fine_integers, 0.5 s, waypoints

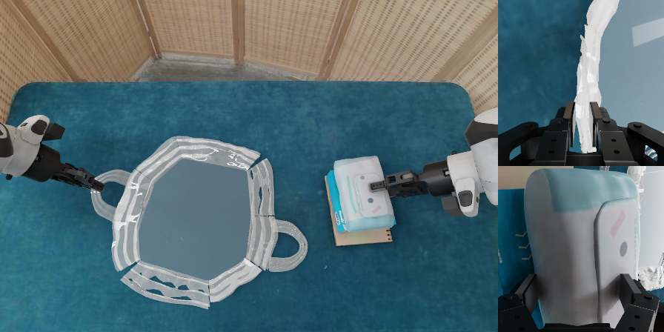R 475 -320 102, -8 75 -66, -6 66 75, 65. L 425 366 109, -8 -54 -84, -12 -83 55, 13. Camera 232 -7 856, 35 1 -94, 8 -100 2
47501,-31967,10171,1318,-28135,-12747,6458,42537,36609,10950,25570,-1858,-586,1321

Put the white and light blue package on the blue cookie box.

47628,-32342,10298,1375,-28213,-12815,2736,42575,36627,10936,25583,-1890,-553,1487
